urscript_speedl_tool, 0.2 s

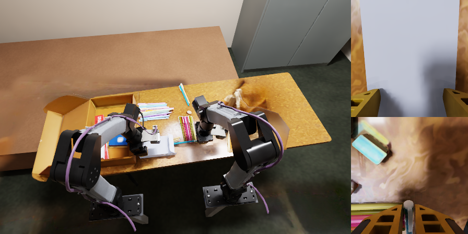R 101 815 389, -7 100 -1, 9 0 -100, 8. L -155 812 360, 31 95 2, 9 -1 -100, 60. Camera 854, -2 85 53, 100 2 0

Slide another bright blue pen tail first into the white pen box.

speedl(in_tool([0.000, 0.002, 0.001, 0.00, 0.00, 0.00]), a=5) # right
rq_move(249) # right
speedl(in_tool([-0.002, 0.003, 0.000, 0.00, 0.00, 0.00]), a=5) # left
rq_move(89) # left
